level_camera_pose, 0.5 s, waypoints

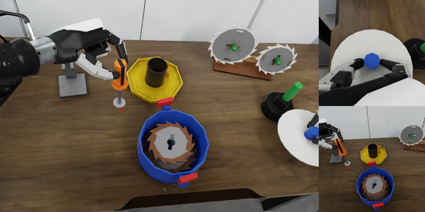R 533 629 340, -63 78 -3, 0 3 100, 31, tips -5 116 183, -5 166 179, -14 122 115, -33 124 111, -52 127 109. L -20 455 371, 79 57 -24, 36 -12 93, 24, tips 9 123 179, 8 165 176, 17 124 114, 36 124 110, 55 128 108. Camera 724, 12 84 53, 99 -14 0
R633657335437578497500503600031t500500500i500500500m500500500r500500500l500500500 L495614343579557476536488593024t500500500i500500500m500500500r500500500l500500500

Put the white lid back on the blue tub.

R587647331438577482473501596000i500499500 L463628359580557520484489598000t500499500i500499500
